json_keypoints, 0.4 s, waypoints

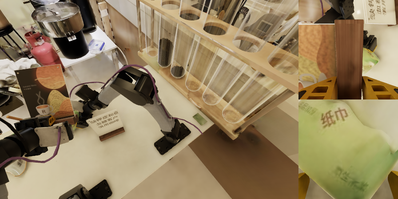R 381 119 33, 29 73 -62, 92 -38 -1, 90. L 205 151 293, 58 -44 -69, -64 27 -72, 23. Camera -123 4 705, 46 -33 -83, -58 -81 0
{"right": {"points": [346.3, 32.3, 107.5, 330.7, 140.3, 33.4, 431.9, 98.5, 32.0]}, "left": {"points": [135.7, 203.7, 375.4, 191.0, 156.4, 277.7, 218.6, 144.7, 308.3]}}

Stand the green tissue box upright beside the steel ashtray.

{"right": {"points": [355.7, 80.0, 106.2, 337.8, 187.5, 31.5, 440.6, 147.1, 30.3]}, "left": {"points": [135.7, 203.7, 375.4, 198.4, 153.3, 285.8, 211.2, 147.8, 300.1]}}
